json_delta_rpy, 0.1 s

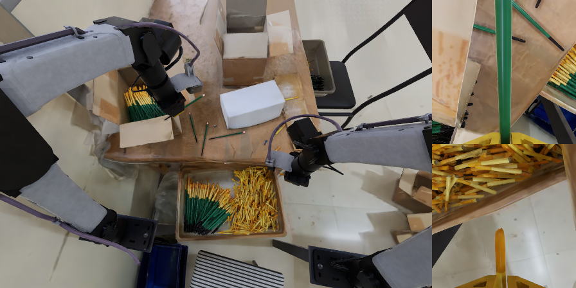R 239 -179 30, -3 9 -100, 98 -20 -5, 4. L 350 196 202, 5 -8 -100, -74 -67 2, 4. Camera 54 -3 653, 40 13 -91, 15 -99 -8

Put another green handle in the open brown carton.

{"right": {"position": {"x": -13.2, "y": 9.5, "z": -9.8}, "rotation": {"roll": -0.2, "pitch": -0.2, "yaw": -0.7}, "grip": 0.00}, "left": {"position": {"x": 6.9, "y": 15.5, "z": -2.4}, "rotation": {"roll": -0.1, "pitch": 0.1, "yaw": 6.0}, "grip": 0.00}}
